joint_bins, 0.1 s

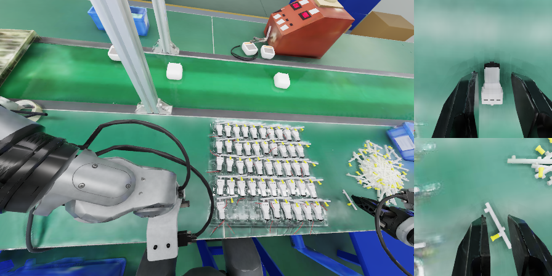R joints 18 -43 -34 27 27 25 39, 132 -457 17, 62 -14 -77, -23 -97 -1, 19. L joints -98 38 -126 -28 10 12 -43, 153 61 18, -9 0 -100, -3 100 0, 29. Camera 153 1 377, 44 -8 -89, -5 -100 7

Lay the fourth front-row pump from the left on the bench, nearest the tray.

115 125 133 153 121 111 137 58 128 128 128 128 128 128 128 95
